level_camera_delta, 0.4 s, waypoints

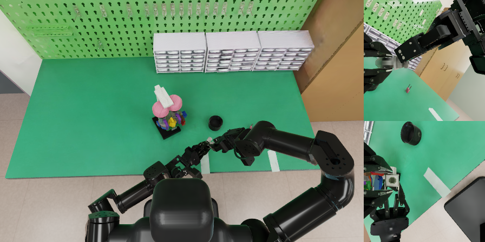R 152 1018 385, -44 86 24, -65 -13 -75, 32. L 123 1051 391, 79 1 61, 32 84 -43, 21. Camera 1248, 0 89 45, 100 0 0

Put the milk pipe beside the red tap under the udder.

R508491495499500499504 L498500501500500500487
